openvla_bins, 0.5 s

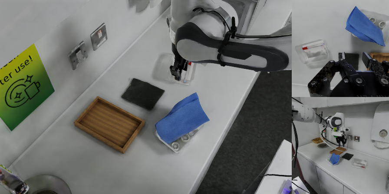R 122 -84 954, 5 56 83, -50 73 -47, 46. Camera 940, 0 -60 -80

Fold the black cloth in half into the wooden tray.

81 124 219 123 123 129 116
